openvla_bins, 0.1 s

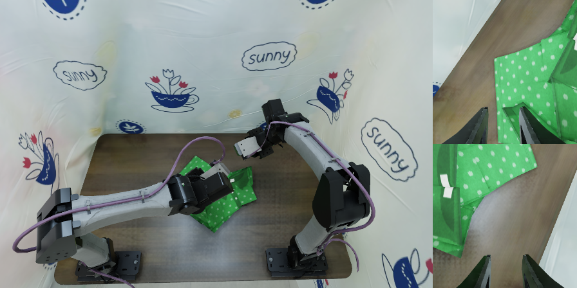R 110 22 843, -51 34 79, -42 -90 11, 25. L -49 107 757, 3 -23 97, 63 76 16, 25. Camera 880, 3 -56 -83

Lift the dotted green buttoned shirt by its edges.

129 129 129 124 129 126 84 129 130 130 126 129 125 85
